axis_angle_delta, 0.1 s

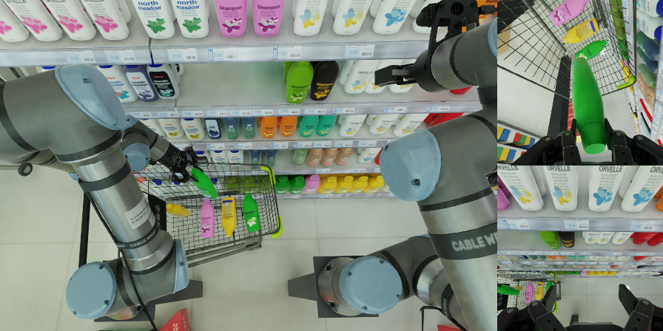R 387 -362 414, 47 -1 -88, 1 -100 2, 88. L 386 146 -124, -25 -60 -76, 91 -41 2, 39. Camera -4 -48 948, 37 1 -93, -2 -100 -1

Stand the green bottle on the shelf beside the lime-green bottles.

right position: 4.6 5.6 -4.6; rotation: 0.50 -0.13 0.86 6.9
left position: 0.0 0.0 0.0; rotation: -0.89 -0.37 -0.25 0.1; gripper: 0.0
